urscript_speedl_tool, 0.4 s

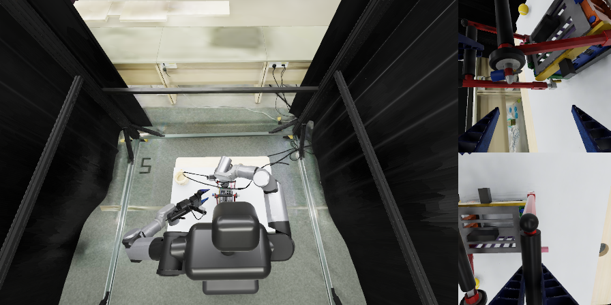R -11 1245 345, -1 100 -1, 0 1 100, 18. L -139 1296 270, 76 43 49, -15 84 -52, 85. Camera 1440, 1 91 42, 100 -1 0

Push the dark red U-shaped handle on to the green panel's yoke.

speedl(in_tool([-0.001, -0.001, 0.017, 0.00, 0.00, 0.00]), a=5) # right
rq_move(255) # right
speedl(in_tool([0.000, 0.000, 0.000, 0.00, 0.00, 0.00]), a=5) # left
rq_move(45) # left
